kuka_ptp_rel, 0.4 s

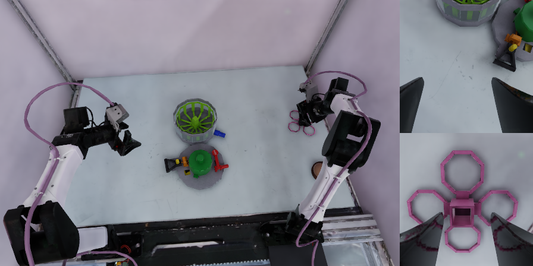R joints -25 126 94 -38 -24 -48, 447 -476 28, 46 22 -86, 43 -90 1, 54. L joints 5 81 58 -29 49 44, 344 225 177, 48 -72 -50, -83 -55 -1, 83. Camera -91 5 923, 49 -2 -87, -7 -100 -1

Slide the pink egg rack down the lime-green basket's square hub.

R: PTP_REL {A1 0.05, A2 -0.01, A3 -0.06, A4 0.05, A5 0.00, A6 0.02}
R: GRIP(55.2)
L: GRIP(83.3)
